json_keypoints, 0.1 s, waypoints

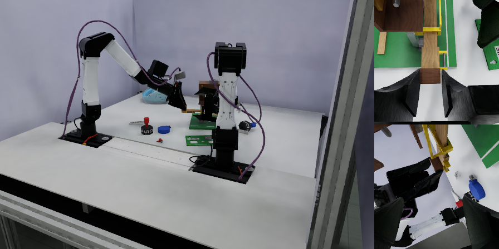R 276 -78 123, 54 77 -34, -41 -11 -91, 90. L 318 5 98, 32 -85 -41, -94 -35 1, 30. Camera -878 -591 513, 84 41 -36, 44 -90 0
{"right": {"points": [211.2, -170.9, 163.1, 298.6, -72.4, 172.6, 253.3, -84.0, 73.1]}, "left": {"points": [280.1, 108.0, 147.3, 294.8, -3.4, 98.4, 341.8, 14.3, 97.9]}}

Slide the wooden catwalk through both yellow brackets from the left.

{"right": {"points": [210.7, -170.3, 163.3, 298.6, -72.3, 172.9, 253.1, -83.8, 73.1]}, "left": {"points": [280.9, 102.9, 147.7, 300.2, -6.5, 98.1, 337.8, 7.5, 98.0]}}
